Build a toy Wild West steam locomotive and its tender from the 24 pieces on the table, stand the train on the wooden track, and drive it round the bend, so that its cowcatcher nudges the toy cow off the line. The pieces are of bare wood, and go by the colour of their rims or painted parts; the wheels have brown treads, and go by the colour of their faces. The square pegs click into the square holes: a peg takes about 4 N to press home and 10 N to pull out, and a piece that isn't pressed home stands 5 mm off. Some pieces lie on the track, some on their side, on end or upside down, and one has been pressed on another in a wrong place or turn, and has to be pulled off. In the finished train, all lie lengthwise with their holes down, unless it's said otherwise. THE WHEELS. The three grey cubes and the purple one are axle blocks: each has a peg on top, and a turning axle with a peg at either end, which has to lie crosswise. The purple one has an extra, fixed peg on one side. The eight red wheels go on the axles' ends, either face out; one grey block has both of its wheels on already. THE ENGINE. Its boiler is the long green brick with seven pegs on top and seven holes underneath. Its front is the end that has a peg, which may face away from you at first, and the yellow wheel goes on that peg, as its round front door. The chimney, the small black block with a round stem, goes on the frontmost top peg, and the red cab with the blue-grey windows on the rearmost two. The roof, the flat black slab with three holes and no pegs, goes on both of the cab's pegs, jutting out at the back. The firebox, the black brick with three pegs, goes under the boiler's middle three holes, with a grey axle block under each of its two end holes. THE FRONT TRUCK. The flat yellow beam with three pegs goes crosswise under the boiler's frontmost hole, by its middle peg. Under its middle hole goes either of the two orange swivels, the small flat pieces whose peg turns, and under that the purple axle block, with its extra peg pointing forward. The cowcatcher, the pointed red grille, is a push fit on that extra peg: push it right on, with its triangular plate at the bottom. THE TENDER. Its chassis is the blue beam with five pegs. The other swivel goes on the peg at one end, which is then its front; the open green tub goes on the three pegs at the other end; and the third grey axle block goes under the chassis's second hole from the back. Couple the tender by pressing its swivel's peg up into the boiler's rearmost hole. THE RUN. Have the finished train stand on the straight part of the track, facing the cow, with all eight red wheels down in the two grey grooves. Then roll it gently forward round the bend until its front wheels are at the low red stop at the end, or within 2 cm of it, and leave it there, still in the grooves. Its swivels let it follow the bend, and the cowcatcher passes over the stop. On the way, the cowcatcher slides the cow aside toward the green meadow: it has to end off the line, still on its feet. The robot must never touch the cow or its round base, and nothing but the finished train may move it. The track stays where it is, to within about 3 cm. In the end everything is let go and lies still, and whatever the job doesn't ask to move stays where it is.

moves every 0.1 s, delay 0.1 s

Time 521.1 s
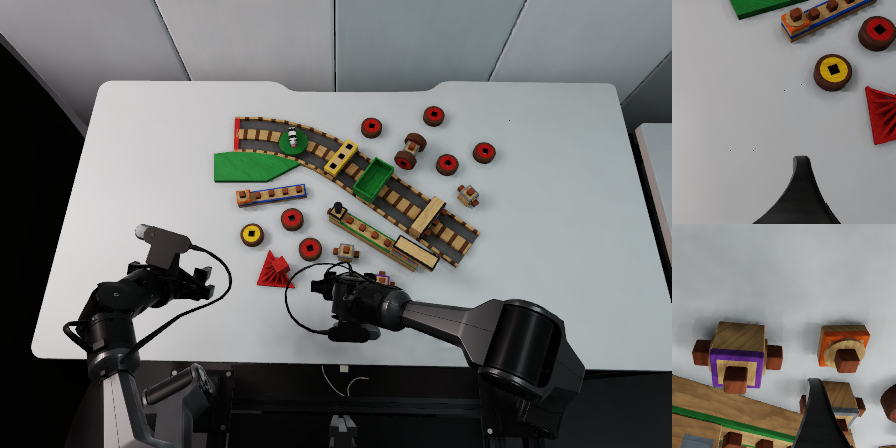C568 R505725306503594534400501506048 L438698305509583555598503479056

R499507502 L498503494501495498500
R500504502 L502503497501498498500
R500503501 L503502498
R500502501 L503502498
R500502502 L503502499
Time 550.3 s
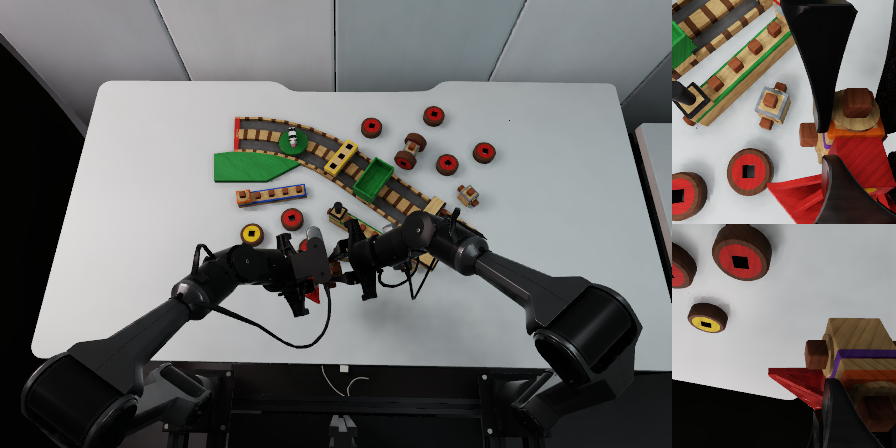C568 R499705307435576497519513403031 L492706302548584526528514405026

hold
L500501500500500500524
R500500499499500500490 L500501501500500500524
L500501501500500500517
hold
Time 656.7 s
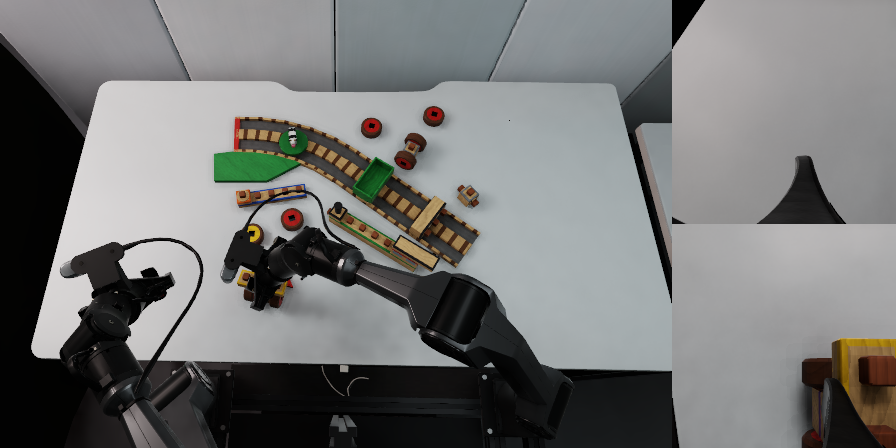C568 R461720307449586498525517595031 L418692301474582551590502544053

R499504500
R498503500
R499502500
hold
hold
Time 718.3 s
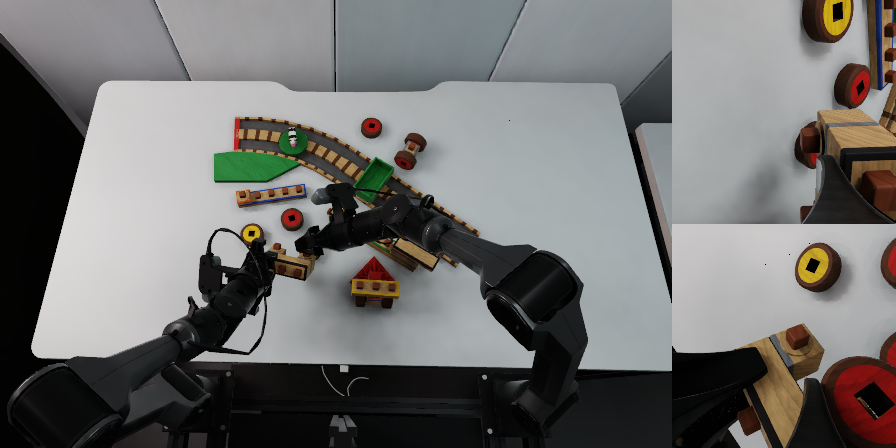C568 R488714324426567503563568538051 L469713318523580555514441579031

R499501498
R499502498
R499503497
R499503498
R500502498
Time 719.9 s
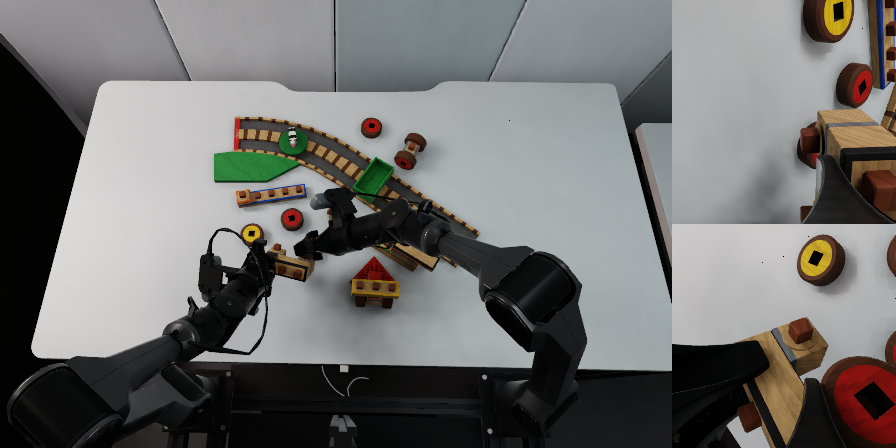C568 R488715322426567502562568539051 L469713317523580555515441580031

R502522452489485496490 L492476523509487496490
R501520455489486496490 L491477522508487496490
R500511476494493498490 L494487513505492497490
R499502496499500500490 L498498504501498499490
R499500499500501500490 L498499502500498499490
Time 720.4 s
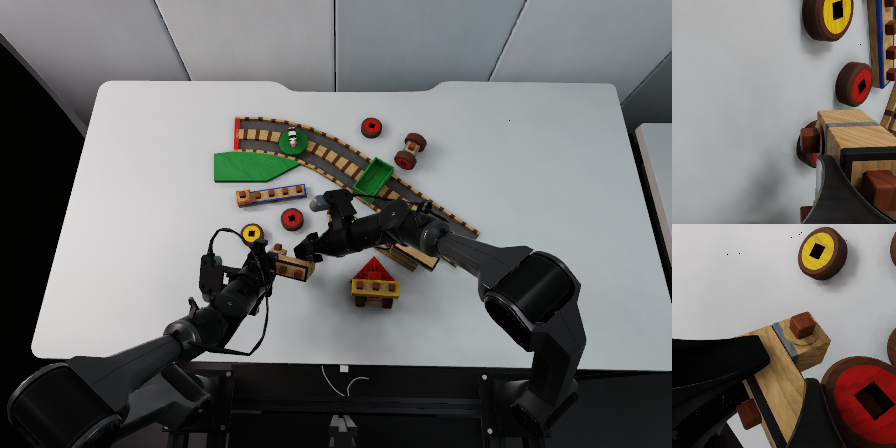C568 R488715321426567501562568539051 L469713317523580555515441579031

R499499502500501501490 L499500501499499499490
hold
hold
hold
hold
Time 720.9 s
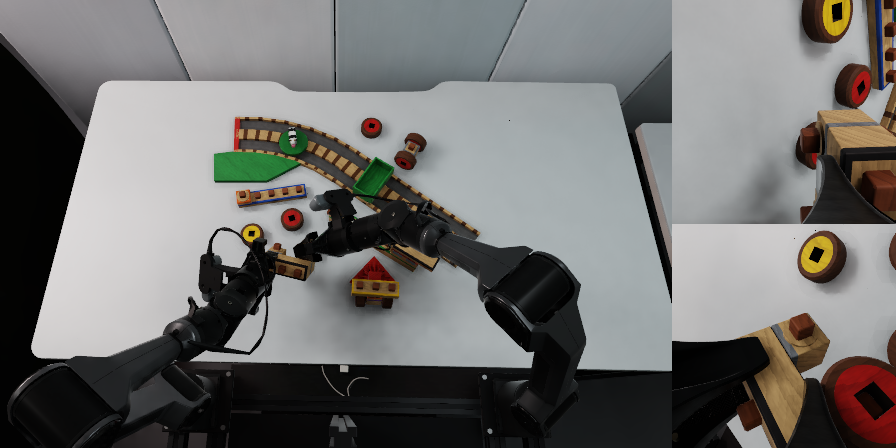C568 R487715322426567502562568538051 L469713318523580555515441580031

R500500500500500500524 L500500500500500500490
R501500500500500500524 L500499500
R501500500500500500516
hold
hold
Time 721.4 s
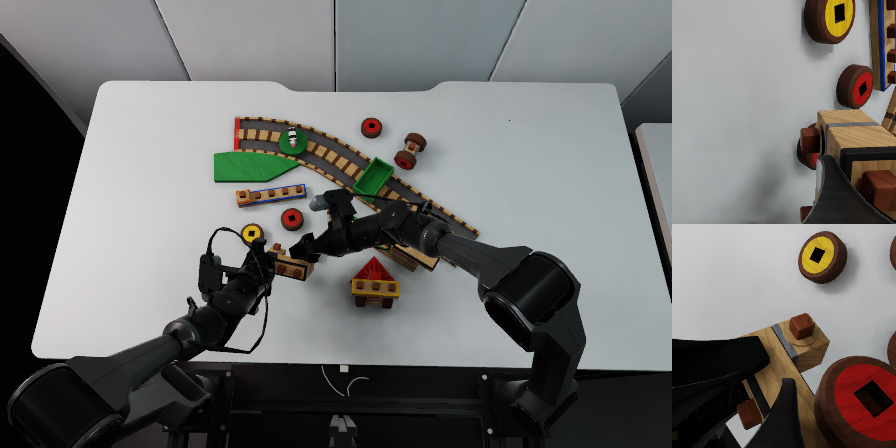C568 R487715322426567502562568539074 L469713318523581554515442580031

hold
R503499499
R505498498498500499500
R509494499
R513490499
R516483500501499500500 L501499500500502501490
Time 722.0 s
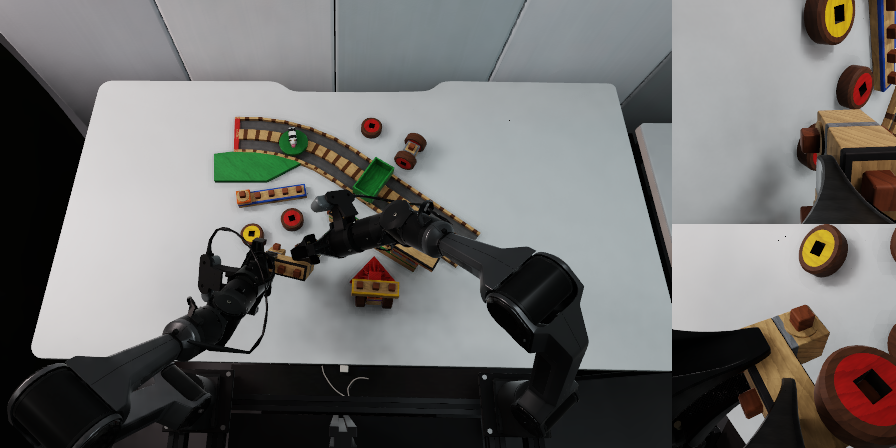C568 R489714320426567500562569538074 L469713318522581555515442580031

R516478499503498500500 L503500499500503501490
R510469495506495499500 L505496501501506501490
R505462492509493499500 L507493504502508500490
R502458489513490498493 L507481510507517501490
R500455489516488498493 L506470516510524503490
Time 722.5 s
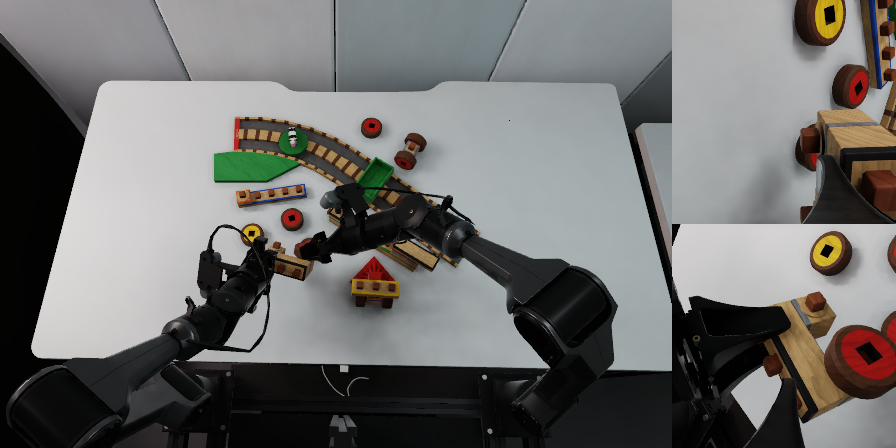C568 R493702318426568501560564548071 L469711319524580556521440577031

R499465491517486494500 L497457517517535511490
R499476494518485490500 L489448516522542519490
R499492502517486485500 L476451505522544528490
R499503508516488482500 L469457496521543534490
R498516516515490479500 L460468482516539540490
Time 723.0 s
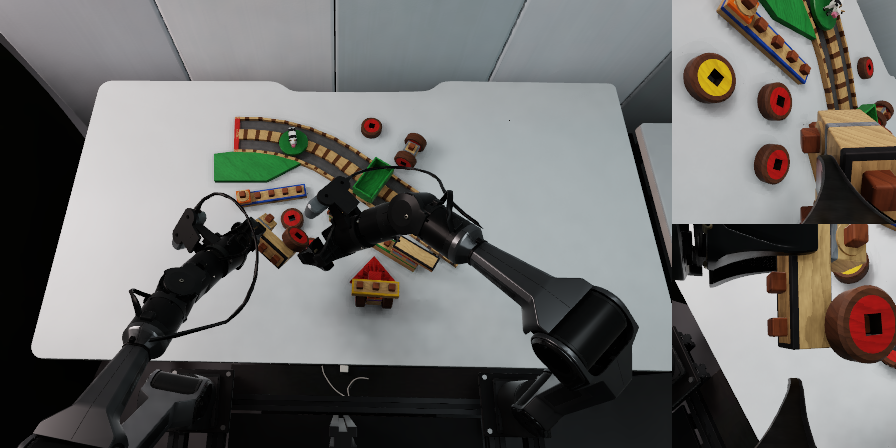C568 R492692316437577502553542574068 L463691325534570563568436535031

R497528522514492478500 L454475472513537544490
R497538524512494479500 L450484460505533545490
R496542523510496480500 L449490452500531546490
R496544520507497483500 L461495456496523536490
R497544518505497485500 L471497463494516526490
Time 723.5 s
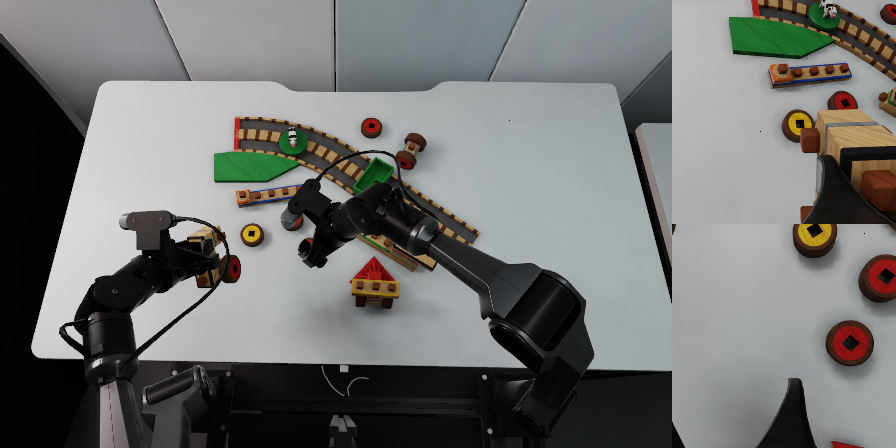C568 R491704322459591507553517583068 L444685312517577561598483494031

R497542515504498487500 L484498477495509514490
R496539514503499489500 L492499486497505507490
R495533512503499492500 L497500492498502503490
R494529510503499495500 L500500496
R495523507502500497500 L502500497
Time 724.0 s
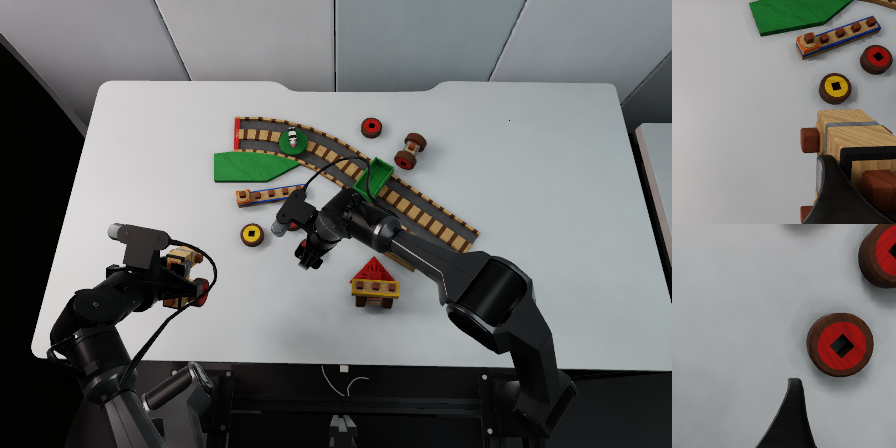C568 R490720326476597508551506586068 L437685304508582557599502484031

R495518506 L502500498
R495511506 L502500498
R495507506503500501500 L502500498
R496504505 L502500498
R496504504
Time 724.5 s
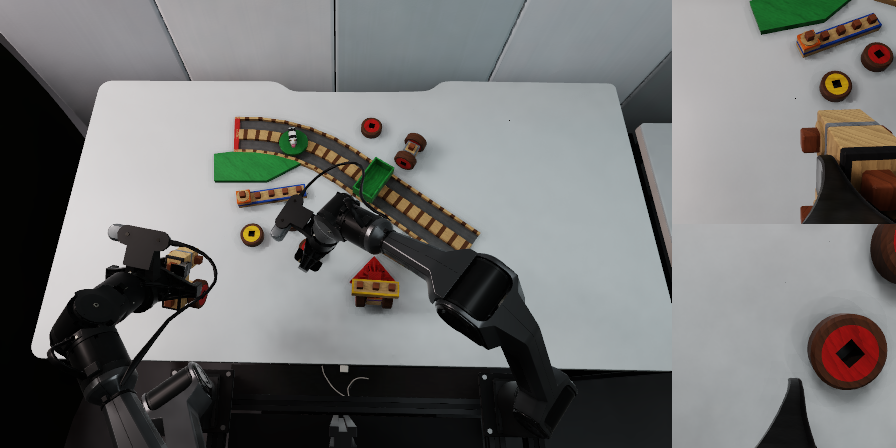C568 R490726327478597508551505586068 L437685303508582556599502484031

R497504504
R497503504
R497503504
R497503504
R497502503
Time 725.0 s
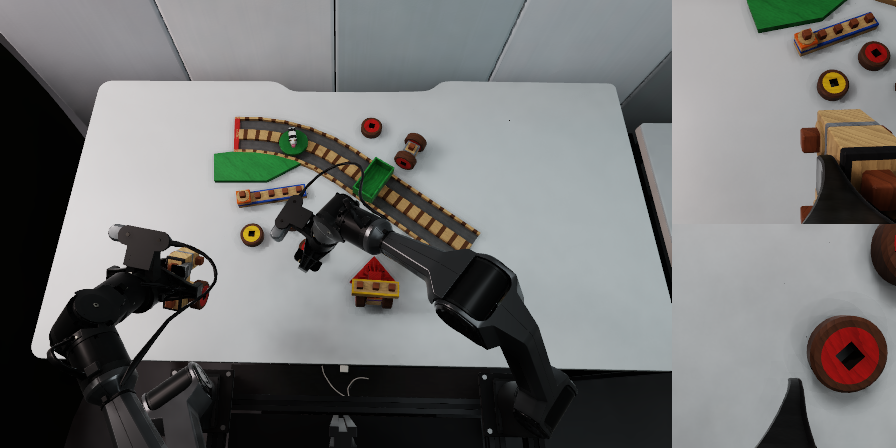C568 R490726327478597509551504586068 L438685303508582556599501484031

R498501502
R499500501
hold
hold
hold
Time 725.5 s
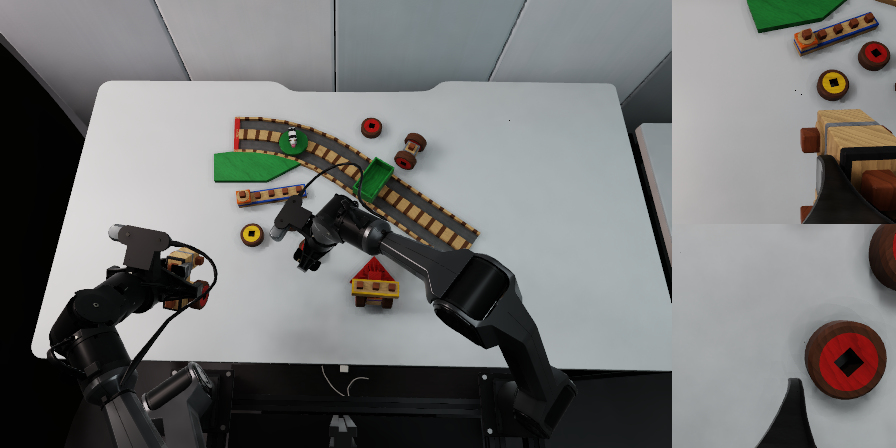C568 R489727328478597509551503586068 L438685303508582556599501484031

hold
R497503502
R495507504500501501500
R494512503
R494516502
R494517502
R495516502
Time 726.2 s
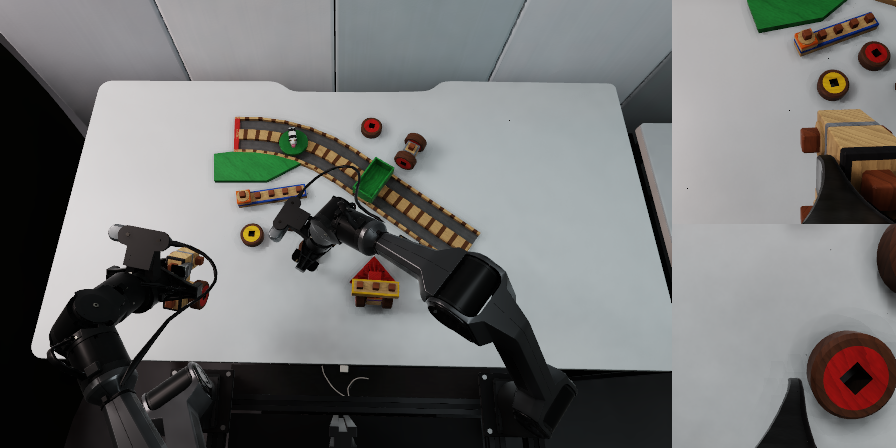C568 R488732329478597509552504586068 L438685303508582556599501484031

R496512502
R496508501
R497504501
R498502501
R498501501499500501469
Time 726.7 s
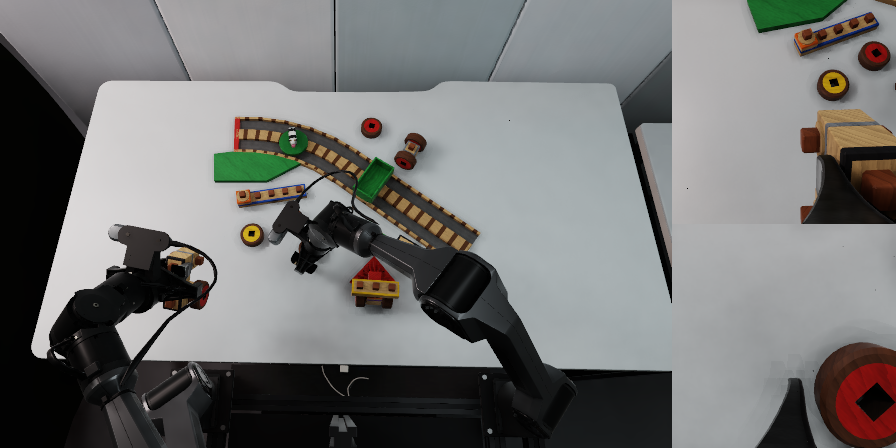C568 R487736329478597509552504586068 L438685303508582556599501484031

R498500500499500500469
R499500500499500500483
R500500500499500500486
R501500499499500500486
R501500499499500500486
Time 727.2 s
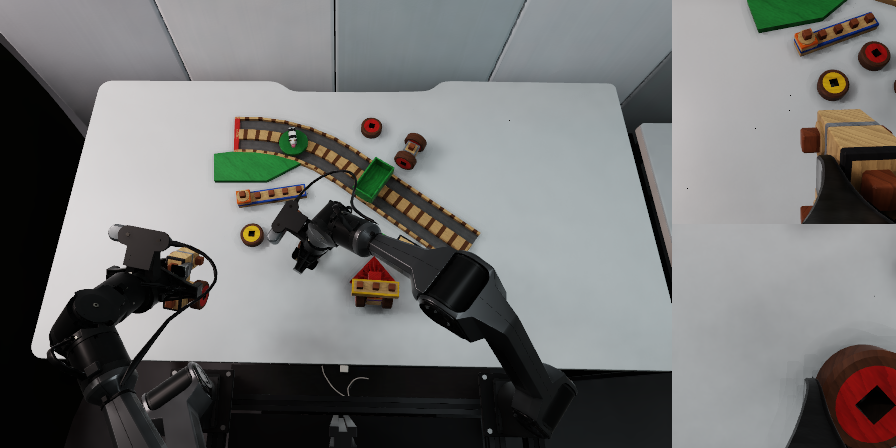C568 R487736329477597510552504585051 L438685303508582556599501484031

hold
hold
hold
hold
R502496500 L500501502501499500490
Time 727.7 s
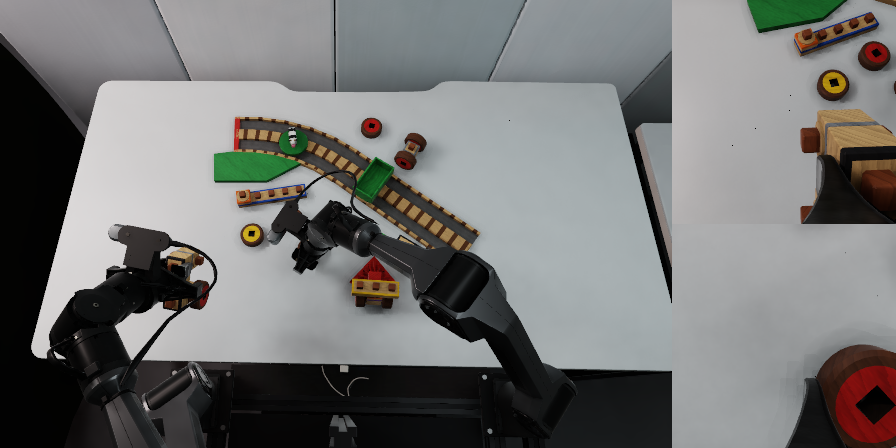C568 R487736329477597509551504586051 L438685303508582556599501484031

R503492500500499498490 L500501503501497500490
R503478507504498500490 L504502505503496501490
R501464515508496502490 L507504507505495501490
R502446538523490506490 L512507510508495500490
R506435557535484508490 L516509511510495498490
R508428565545478509490 L519509514511496496490
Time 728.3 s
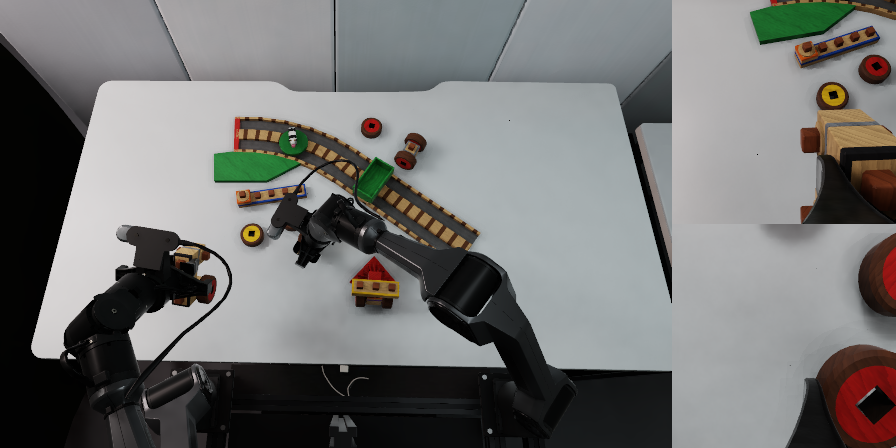C568 R488726334475595518545495589051 L441685305506579561599502487031

R509425564550473508490 L520509515510496494490
R505428550551468505490 L522508516510497492490
R500431536550465503490 L524508515509497491490
R494439515548461501490 L528508514509498490490
R491445498546458500490 L530507513509499489490
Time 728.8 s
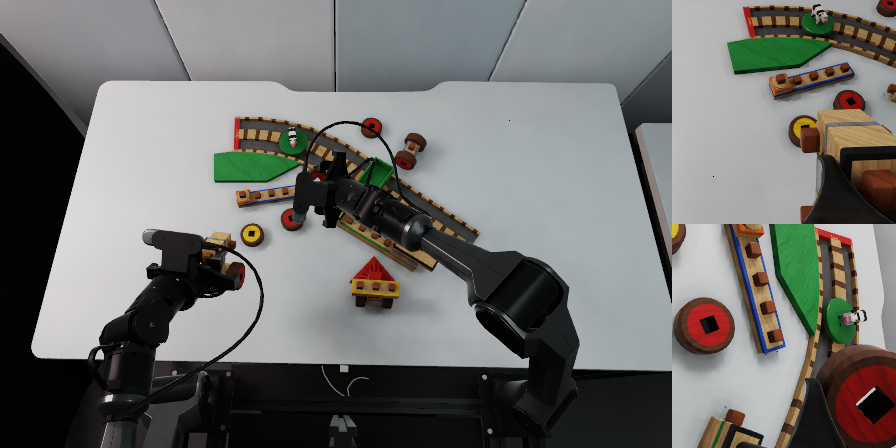C568 R492698355450563559506434575051 L454688311514568572599492488031

R489456476542455499490 L531508511507501489490
R487465459539452499490 L532509509506502489490
R489482437534449500490 L529510506504502490490
R493494422530446500490 L527510505502501490490
R500508414521448502490 L523510503501501492490
